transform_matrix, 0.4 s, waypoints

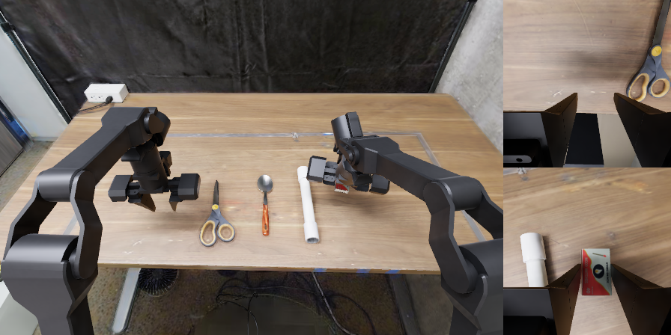R 501 -205 67, 48 -14 -87, -26 -97 1, 32. L 398 240 93, -3 0 -100, 3 -100 0, 45. Camera 23 19 632, 68 2 -73, 2 -100 -2
right matrix: 0.838 -0.256 0.482 0.501 -0.214 -0.967 -0.140 -0.205 0.501 0.014 -0.865 0.067; gripper: 0.032
left matrix: 0.999 0.035 -0.033 0.398 0.035 -0.999 0.003 0.240 -0.033 -0.004 -0.999 0.093; gripper: 0.045

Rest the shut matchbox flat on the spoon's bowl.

right matrix: 0.865 -0.042 0.499 0.523 -0.029 -0.999 -0.034 -0.040 0.500 0.015 -0.866 0.066; gripper: 0.027
left matrix: 0.999 0.034 -0.033 0.398 0.034 -0.999 0.003 0.240 -0.033 -0.004 -0.999 0.092
